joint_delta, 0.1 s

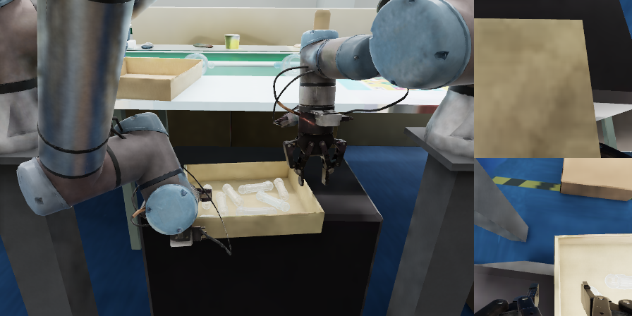R joints 113 -53 155 -182 -87 16, 160 -163 -148, -16 -2 -99, -12 99 0, 52. L joints -41 -23 143 -154 -53 -158, 177 138 -197, 90 10 -43, -11 99 0, 9. Camera -528 1 217, 91 1 -41, 2 -100 1

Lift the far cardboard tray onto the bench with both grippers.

R491555482465497481489 L500500500500500500491
